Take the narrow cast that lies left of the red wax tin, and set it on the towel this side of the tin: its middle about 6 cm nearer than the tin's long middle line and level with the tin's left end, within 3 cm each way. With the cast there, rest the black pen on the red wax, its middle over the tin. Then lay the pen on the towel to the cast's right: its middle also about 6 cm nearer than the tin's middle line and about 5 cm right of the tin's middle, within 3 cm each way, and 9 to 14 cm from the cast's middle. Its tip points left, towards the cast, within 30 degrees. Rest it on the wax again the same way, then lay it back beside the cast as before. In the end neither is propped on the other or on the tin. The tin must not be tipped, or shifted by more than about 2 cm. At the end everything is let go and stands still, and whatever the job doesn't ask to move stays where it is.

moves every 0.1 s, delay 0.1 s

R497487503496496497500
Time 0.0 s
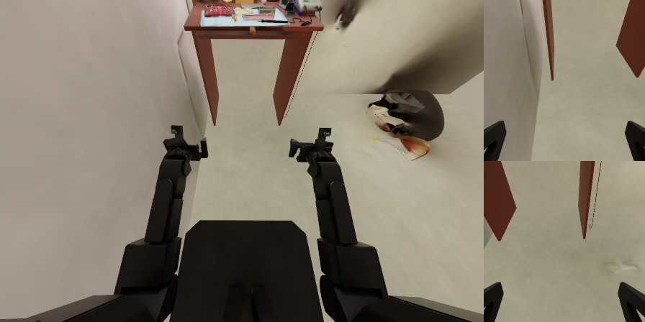C560 R564604338499534594600503500099e574604218 L452603339503534594600501496099e437604219

R493475505492491494500
R493453512495487491500
R494446514496486490500
R492449512494487490500
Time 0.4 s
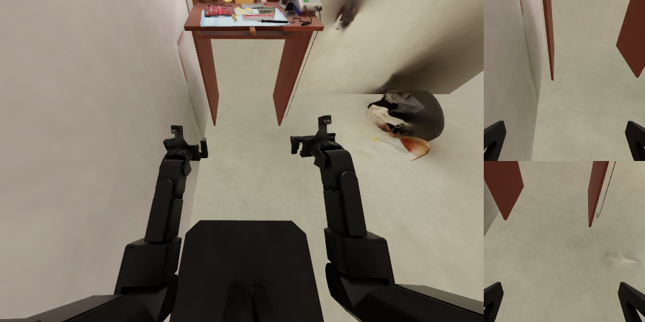C560 R561594339490550586599495515099e581602228 L452603339503534594600501496099e437604219

R491452511493487490500
R488452512494486490500
R490454512494486490500
R488456511493486490500
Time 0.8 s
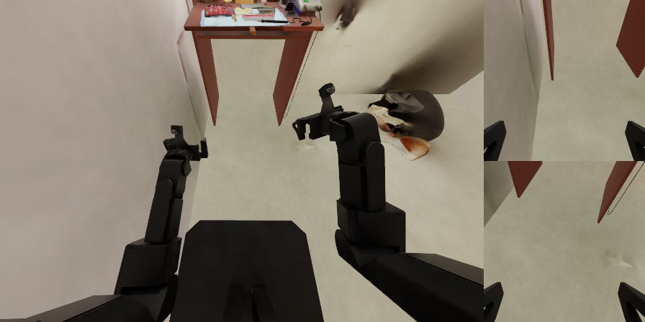C560 R557580342482562576594488532099e590596246 L452603339503534594600501496099e437604219

R488458512492487489500
R485460513492487490500e564425562
R488465513491488488500e577397561
R496470511490488482500
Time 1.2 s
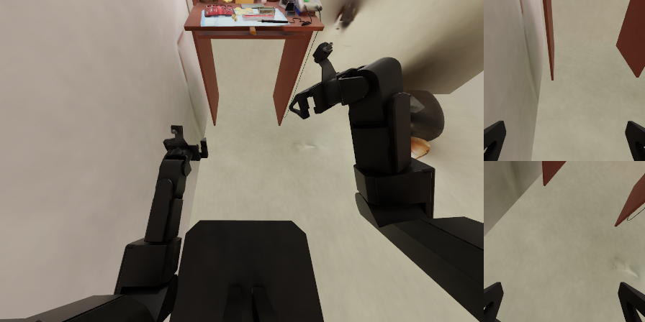C560 R549561345474575560582483555099e605571272 L452603339503534594600501496099e437604219

R488470513490488486500
R480472513490488488500e507410543
R486472514490490488500e500410535
R490471516490491487500
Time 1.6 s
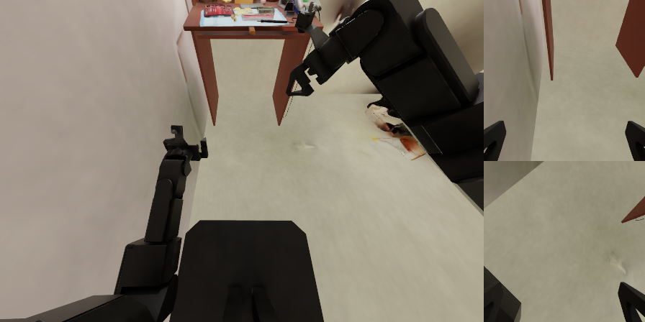C560 R540548348476587542566483573099e615534289 L452603339503534594600501496099e437604219

R485473516490491488500
R477474516490490489500
R470473515490488489500e460425522
R471473516490489489500e453426517
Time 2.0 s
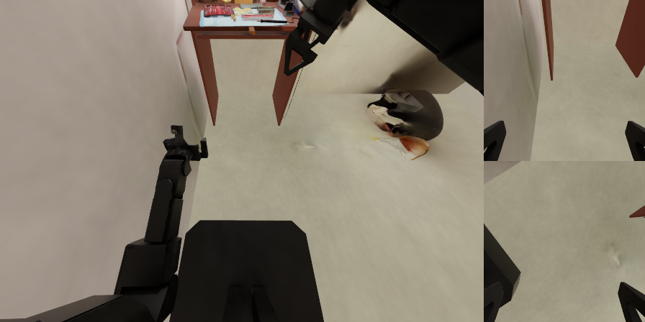C560 R531537350483596523548488587099e606504298 L452603339503534594600501496099e437604219

R475474518491491489500
R473476518491492490500
R472477518491491490500e427436502
R478478518494493489500e426442496
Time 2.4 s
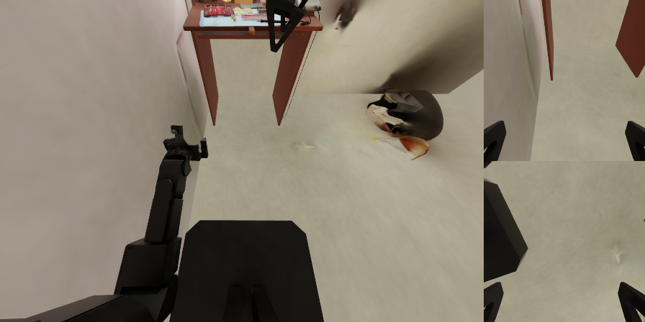C560 R519528352491600502528500596099e585480302 L452603339503534594600501496099e437604219

R485478520497497489500
R494489514499500495500
R503498513503503496500
R503500504
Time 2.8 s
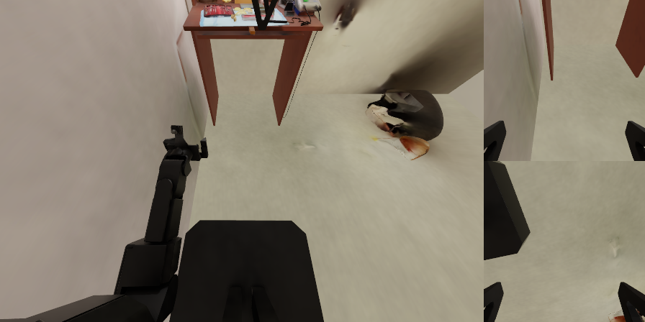C560 R513523356499600499524501597099e566467301 L452603339503534594600501496099e437604219

R503500503
R503500503
R503500503
R502500503
R501500502
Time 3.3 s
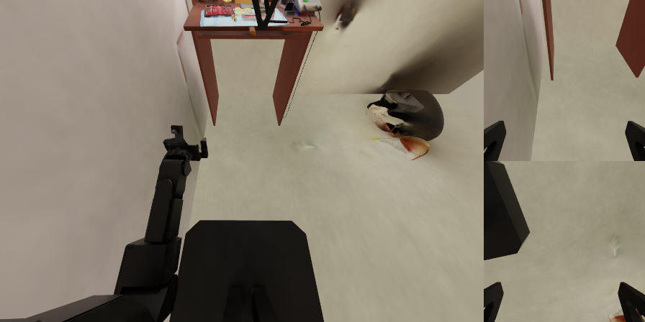C560 R514523357500600500525500597099e566467301 L452603339503534594600501496099e437604219

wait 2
B505499501
B510497502
B515496503
B518495503
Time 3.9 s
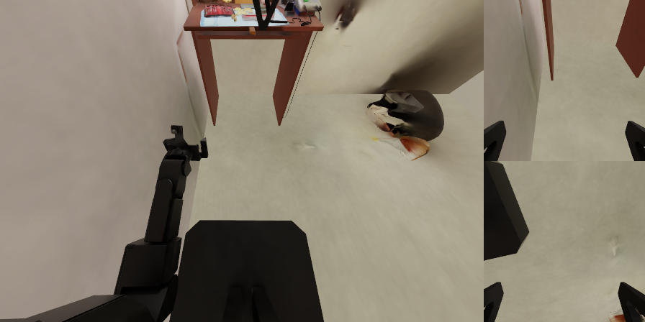C560 R514523358500600500525500597099e566467302 L452603340503534594600501496099e438604220

B519494503
B520493504
B520493504
B520493504
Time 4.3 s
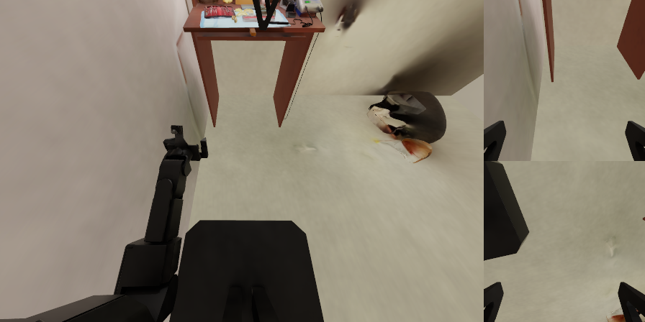C560 R514523358500600500525500597099e566468302 L452604341504534594600501496099e436605221

B520494504
B519494504
B519494504
B519493504
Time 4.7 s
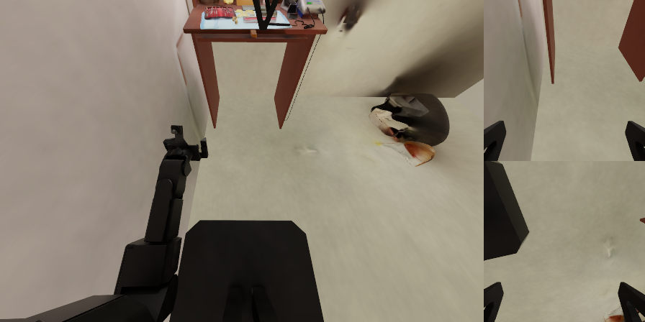C560 R515527359500600500524500597099e567471303 L452608340503534594600501497099e439608220

B519493504
B520493504
B520494504
B520494504
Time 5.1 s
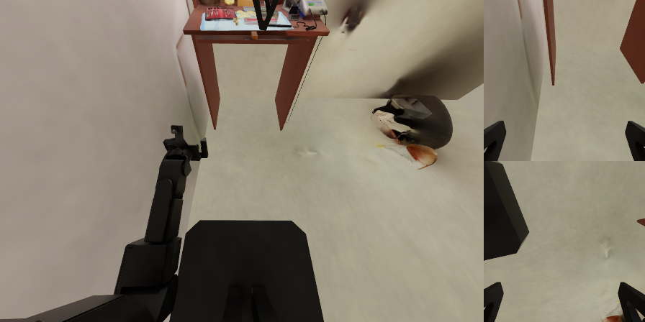C560 R512526357500600500523500597099e565470301 L450607338502534594600501498099e438607217

B520494504
B519493504
B519493504
B519493504
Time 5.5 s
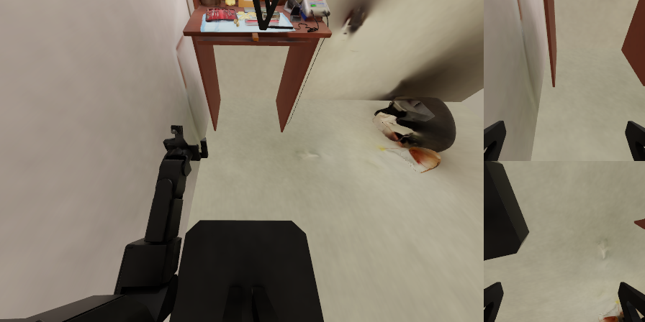C559 R513525359500600500524500597099e565470303 L450606340502534594600501497099e438606220

B519493504
B520494504
B520494504
B520494504
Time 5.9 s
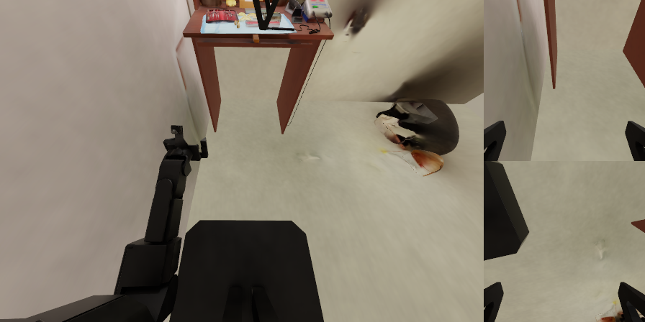C560 R514528360500600500524500597099e566472304 L451609341502534594600501497099e438609221

B520494504
B519493504
B519493504
B519493504
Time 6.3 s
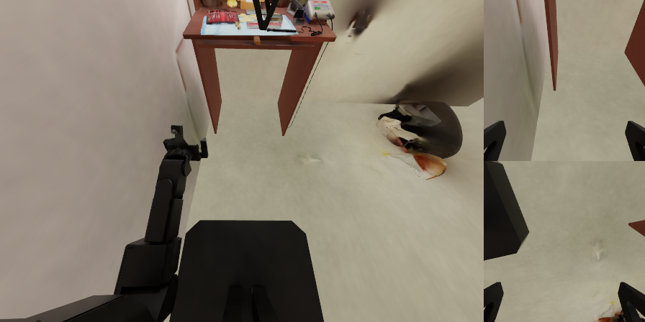C560 R510522359500600500525500597099e562467303 L448603341503534594600501496099e434603221

B519493504
B519494504
B520494504
B520494504
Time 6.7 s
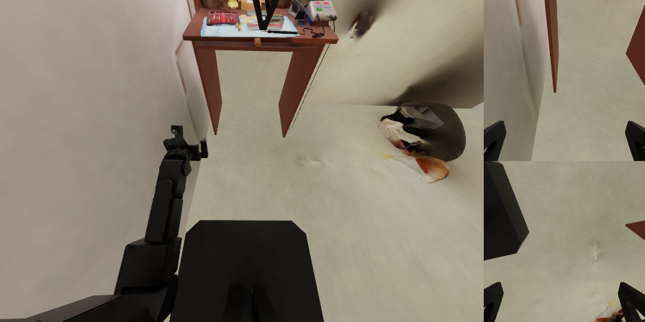C560 R514527359500600500524500597099e567471303 L452607340503534594600501497099e438608220

B520494504
B520493504
B519493504
B519493504
